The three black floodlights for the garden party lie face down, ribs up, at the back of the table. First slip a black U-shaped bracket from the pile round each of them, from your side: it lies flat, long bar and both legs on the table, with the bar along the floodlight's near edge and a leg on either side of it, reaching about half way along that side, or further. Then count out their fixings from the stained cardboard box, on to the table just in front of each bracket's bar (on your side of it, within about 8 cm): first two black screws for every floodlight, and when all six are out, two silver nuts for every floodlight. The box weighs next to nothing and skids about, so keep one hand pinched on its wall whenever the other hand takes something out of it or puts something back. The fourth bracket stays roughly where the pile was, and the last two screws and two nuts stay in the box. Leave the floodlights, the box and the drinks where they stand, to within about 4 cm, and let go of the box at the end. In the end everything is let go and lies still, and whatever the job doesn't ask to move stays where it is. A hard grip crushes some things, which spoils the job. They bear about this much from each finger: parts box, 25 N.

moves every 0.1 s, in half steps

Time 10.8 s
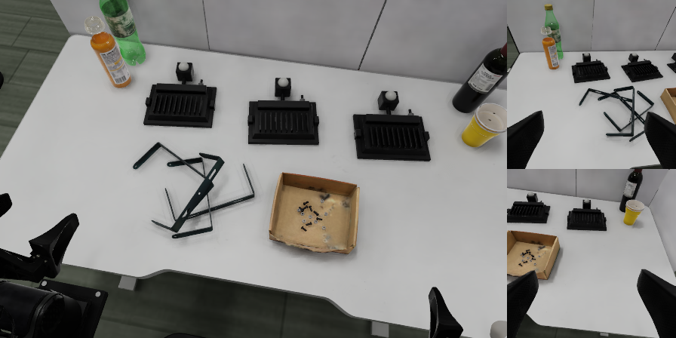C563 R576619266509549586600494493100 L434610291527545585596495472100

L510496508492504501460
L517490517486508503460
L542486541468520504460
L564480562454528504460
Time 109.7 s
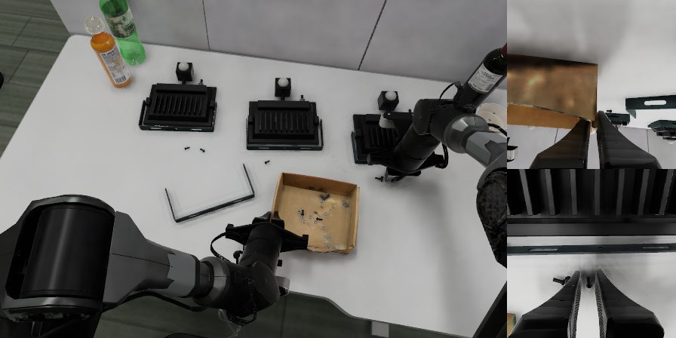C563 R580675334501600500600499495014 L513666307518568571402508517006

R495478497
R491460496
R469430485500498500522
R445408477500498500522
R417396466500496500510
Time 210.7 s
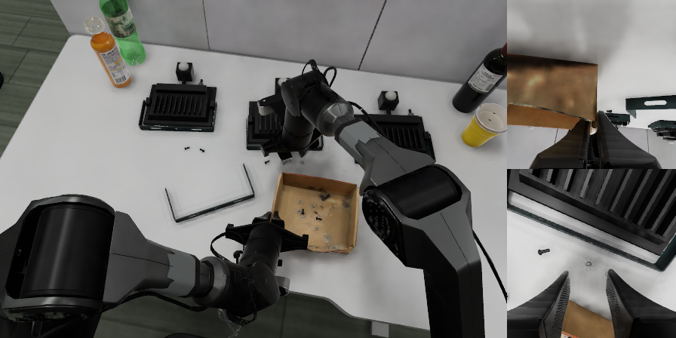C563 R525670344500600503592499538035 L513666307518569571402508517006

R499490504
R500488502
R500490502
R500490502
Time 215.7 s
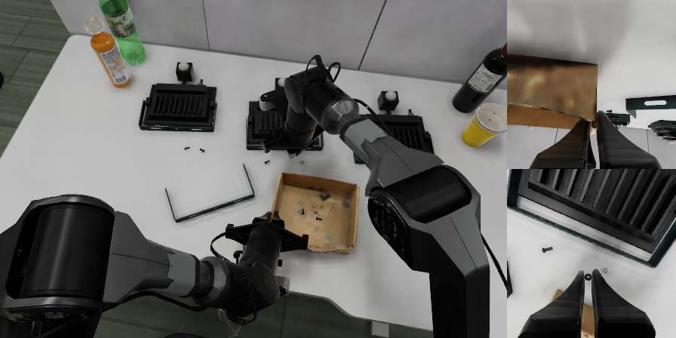C563 R525666344498600505592500538007 L513666307518569571402508517006

hold
hold
hold
hold
R505486493
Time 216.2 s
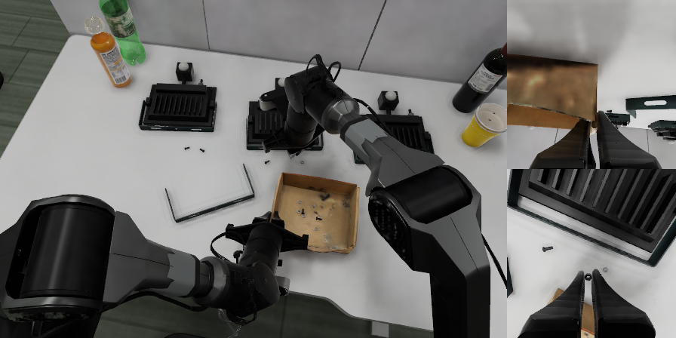C563 R525666344498600506592500538007 L513666307518569571402508517006

R509472484
R522442463502500500500
R533420445
R549424422498500498500
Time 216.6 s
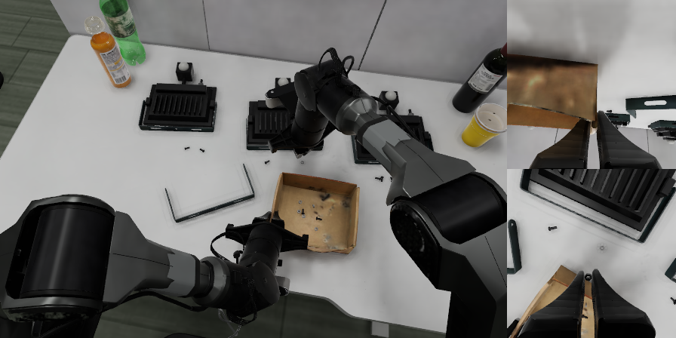C563 R529655338498600507592500538007 L513666307518569571402508517006

R560438406493500497500
R565488397491500496500
R564528395489500494500
R552578417491500496500
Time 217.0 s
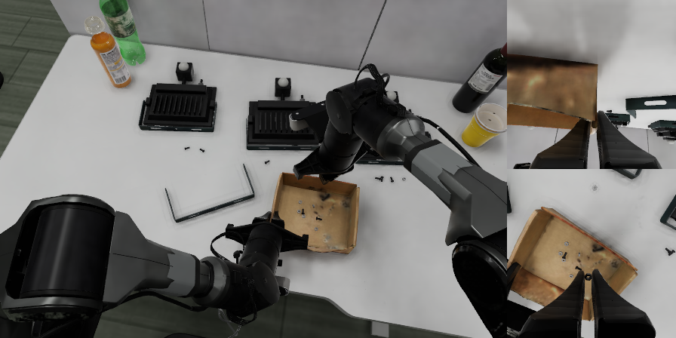C563 R540652320500600500592500538007 L513666307518569571402508517006

R537606445
R521610472
R510602488
R504580497
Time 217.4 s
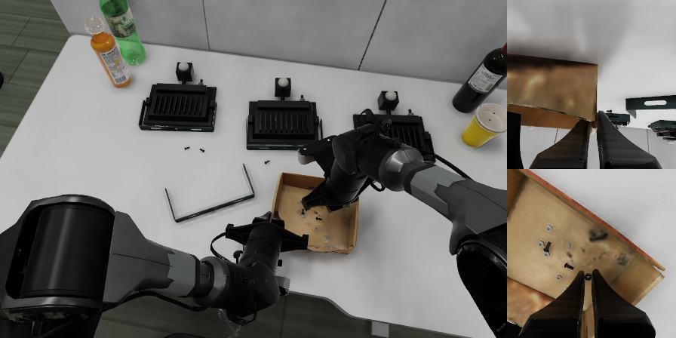C563 R543668314501600500592500538007 L513666307518569571402508517006

R502564502
R502542502
R502528502
R502520500
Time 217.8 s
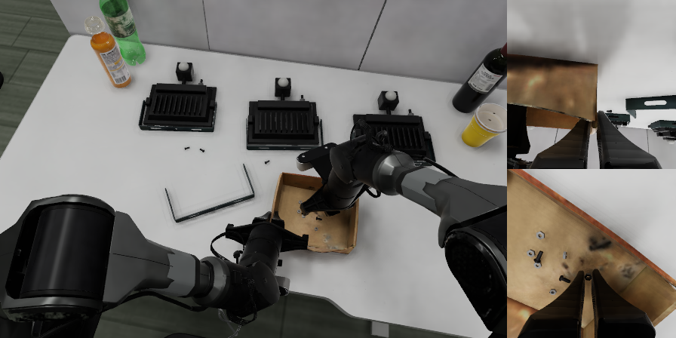C563 R543673314500600501592499539007 L513666307518569571402508517006

R502516498
R502516498
R502514498
R501514496
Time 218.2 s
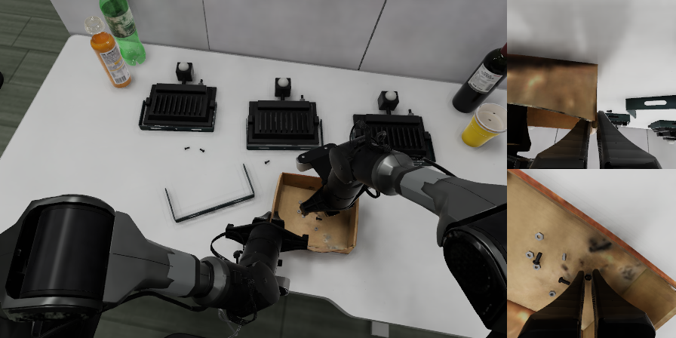C563 R543674314500600501592499539007 L513666307518569571402508517006

R501512496
R502508498
hold
hold
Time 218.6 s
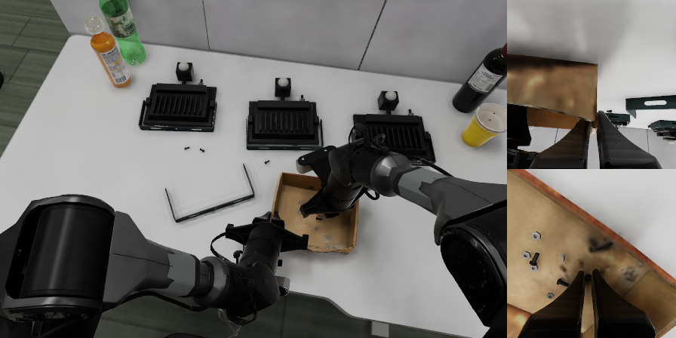C563 R544675314501600500592499539007 L513666307518569571402508517006

hold
hold
R500500500500500500514
R500500500500500500508
R500498500
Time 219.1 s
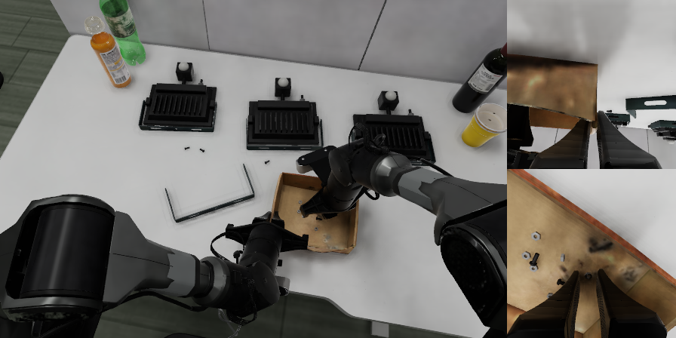C563 R544675314501600500592499539016 L513666307518569571402508517006

R500494500
R500476500
R500458502
R495420515500500500521
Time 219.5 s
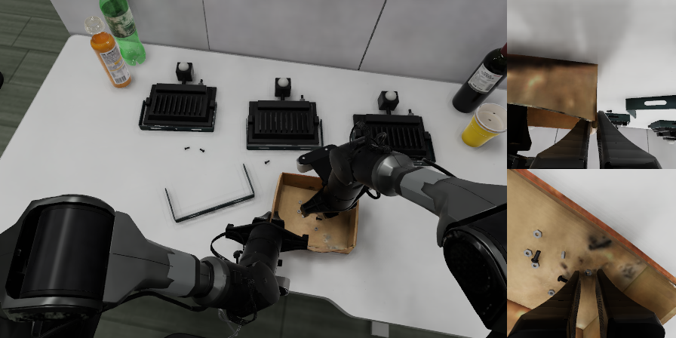C563 R544673314501600500592499538020 L513666307518569571402508517006

R491388526500500500521
R477384555502502502511
R469394573503504504500
R458444593505506503500
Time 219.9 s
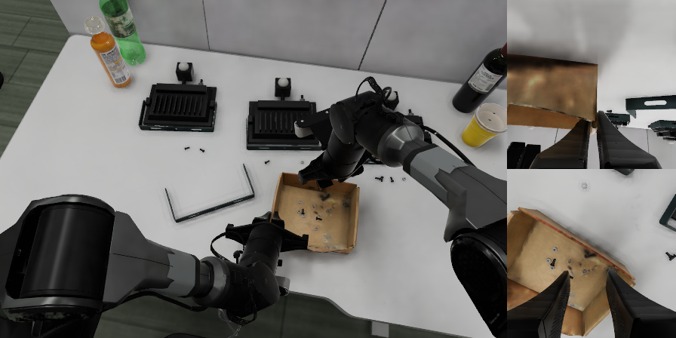C563 R541656325501600504593498537036 L513666307518569571402508517006

R452494602503506504500
R454544594498506502500
R458570583
R469564554496504501500
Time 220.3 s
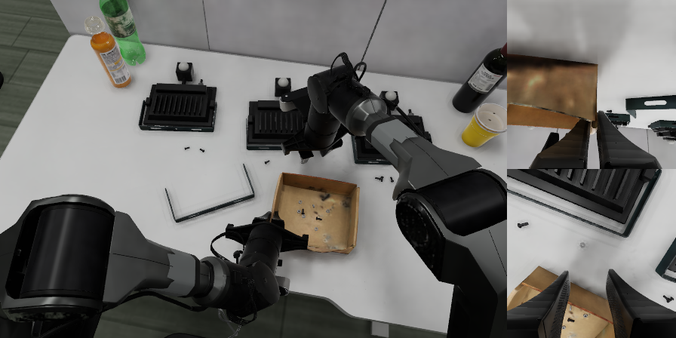C563 R535664341501600504594498534036 L513666307518569571402508517006

R477550533492502499500
R484522515
R489500506
R492490499
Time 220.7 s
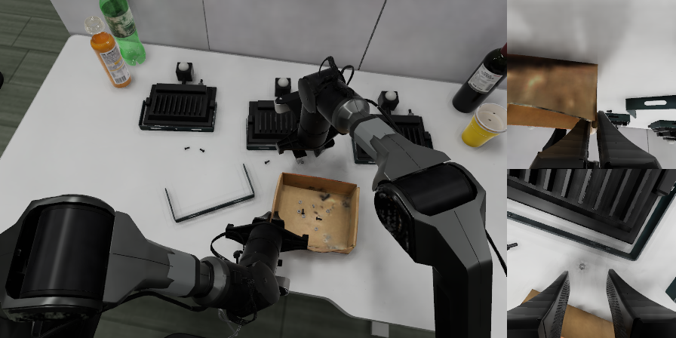C563 R533670344502600501594498533036 L513666307518569571402508517006

R491488497
R491490497
R491490497
R492490499
R494492499
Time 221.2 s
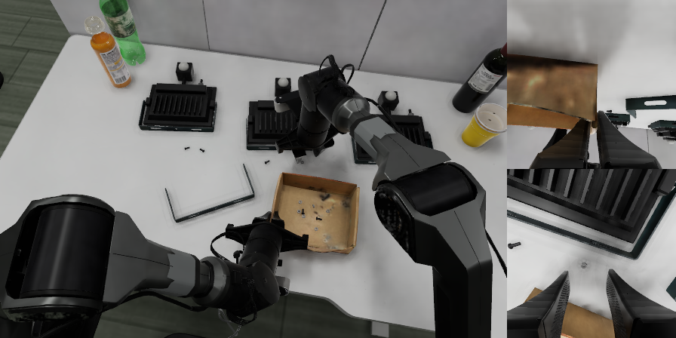C563 R533669344501600500594499533036 L513666307518569571402508517006

R496494499
R496496499
R498496500
hold
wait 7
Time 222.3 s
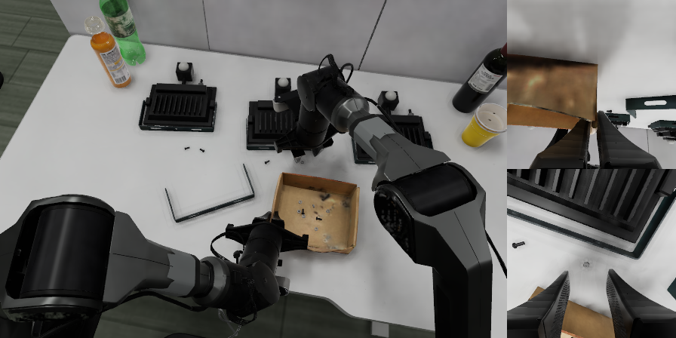C563 R532669344501600501594499533036 L513666307518569571402508517006

hold
R502508500500500500495
R502514500502500502495
R504528499502500502492
R506540497500500502492
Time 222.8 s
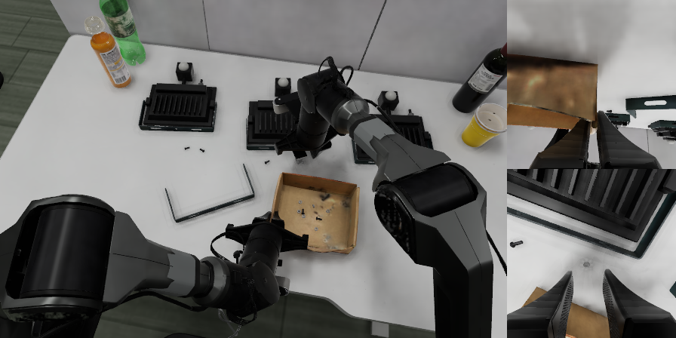C563 R532670343501600501594499533027 L513666307518569571402508517006

R504540499500500502492
R502538500500500500492
R504536499498500500495
R504534497
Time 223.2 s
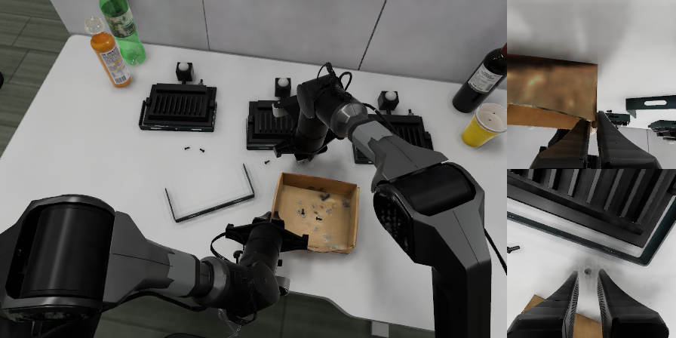C563 R532673344500600502594500533018 L513666307518569571402508517006

R506530497
R506526497
R506524497
R508522497
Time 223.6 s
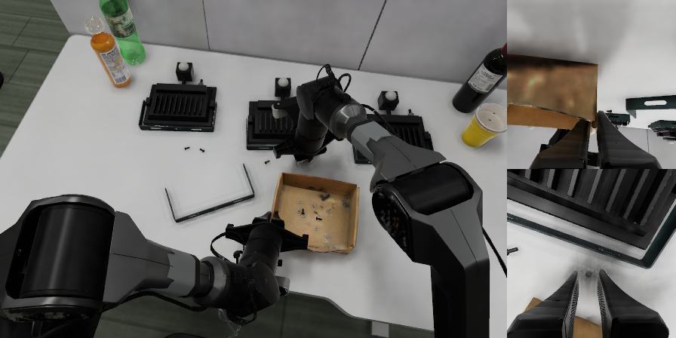C563 R532674344500600502594500533018 L513666307518569571402508517006

R508522497
R506518497
R504512499
R500504500
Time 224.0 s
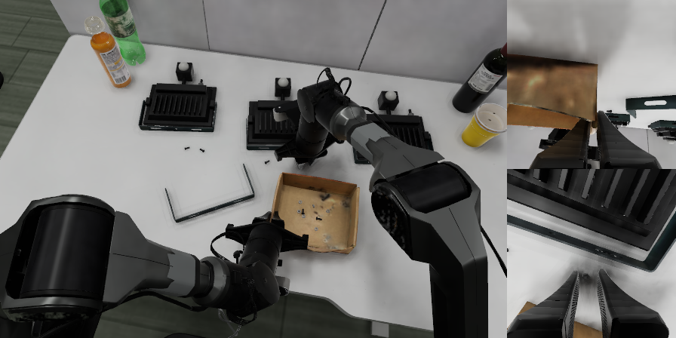C563 R533676343500600500594500533018 L513666307518569571402508517006

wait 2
R500502500500500500495
R500502500500500500495
R502502500502500498493
R502502500502500498494
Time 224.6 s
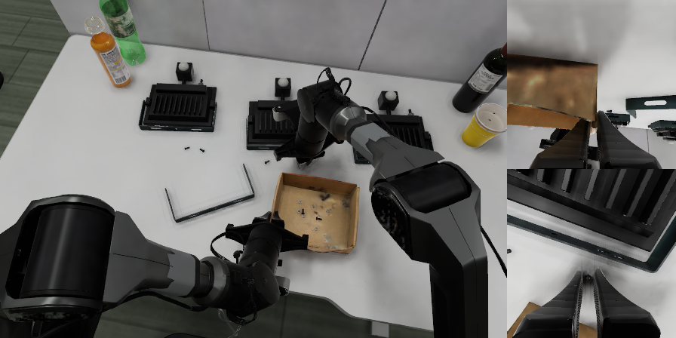C563 R532676343499600501594501533009 L513666307518569571402508517006

R502502500500500498495
R504502499500500498495
R504502499500500498495
R504502499500500498495
R502502500500500498495
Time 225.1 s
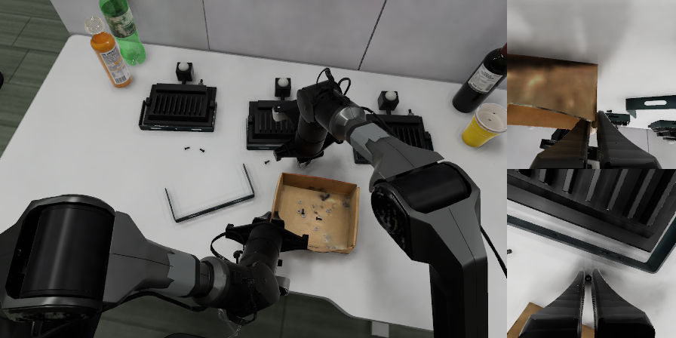C563 R532676343499600501594500533006 L513666307518569571402508517006

R502502500500500498506
hold
R502494498
R502486498
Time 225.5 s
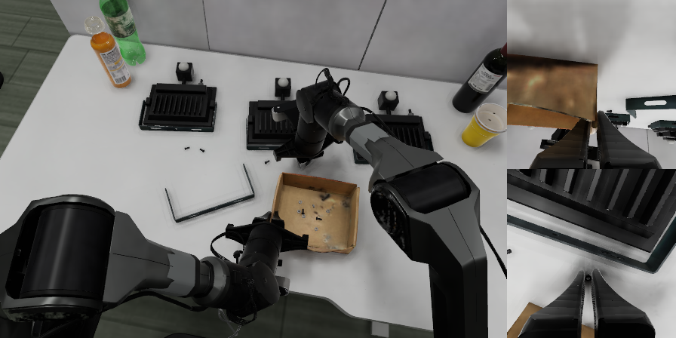C563 R532676343500600501594500534006 L513666307518569571402508517006

R502464498500500502500
R502440498
R500430498505500503500
R496426501507500505500
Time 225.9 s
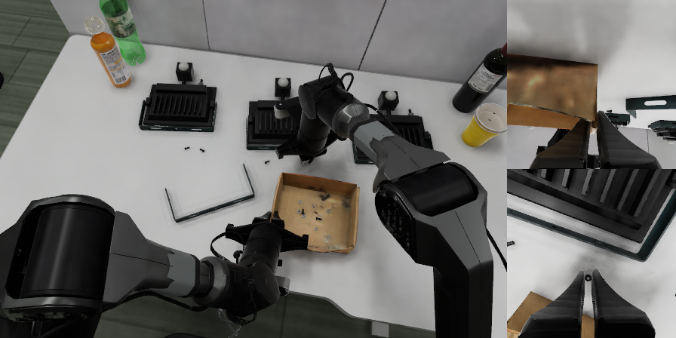C563 R533672343500600502594499533006 L513666307518569571402508517006

R495442505507500505500
R494462501
R496474499
R494476501
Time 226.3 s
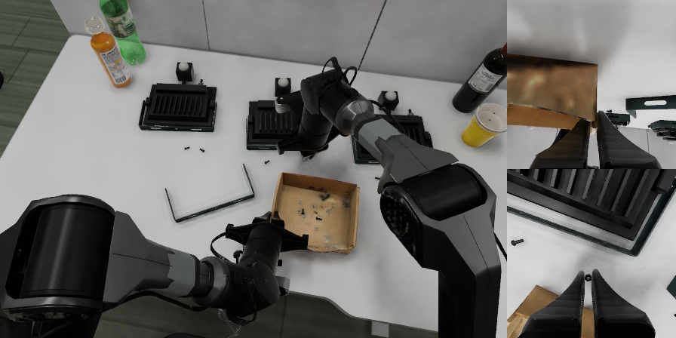C563 R533669343500600503594499533006 L513666307518569571402508517006

R494476501
R494476501
R494478501
R494484503
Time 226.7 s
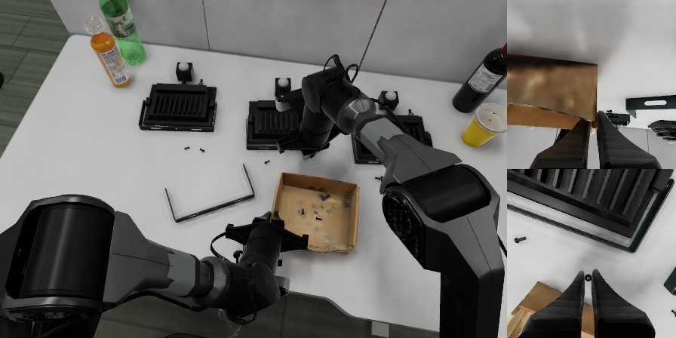C563 R533666343500600503594499533006 L513666307518569571402508517006

R494490503
R496496501
hold
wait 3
R503488491500494500500
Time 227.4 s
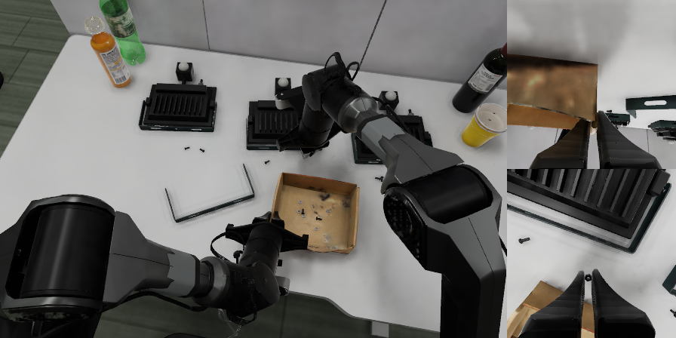C563 R533665344499600504594500534006 L513666307518569571402508517006

R505474483502490500500
R513446459502474498500
R521426439502460498500
R531434413499442494500
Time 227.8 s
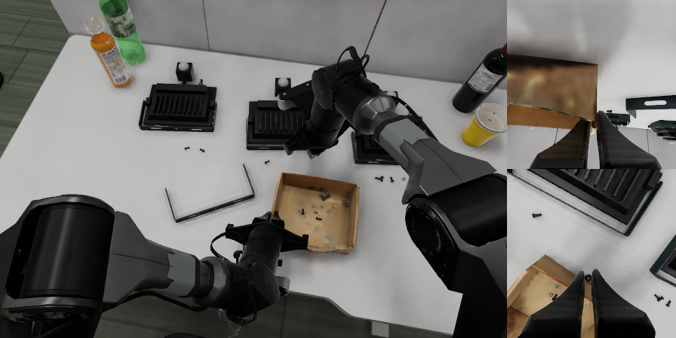C563 R535655337498600506588499548006 L513666307518569571402508517006

R536450396494430491500
R538502385492422491500
R538544383492418491500
R532584399497426492500
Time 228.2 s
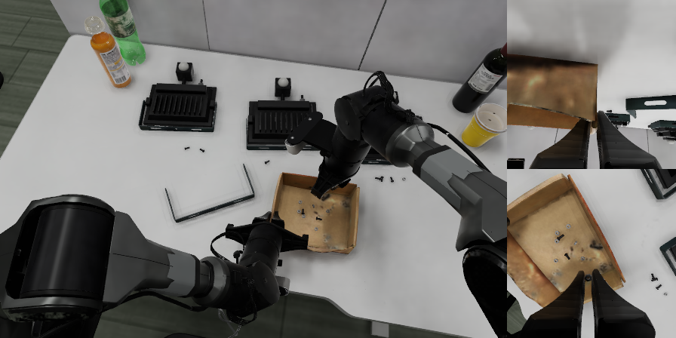C563 R542654317500600500561500579007 L513666307518569571402508517006

R526604418499434496500
R517602446502452498500
R512592467504464499500
R506570487504480499500
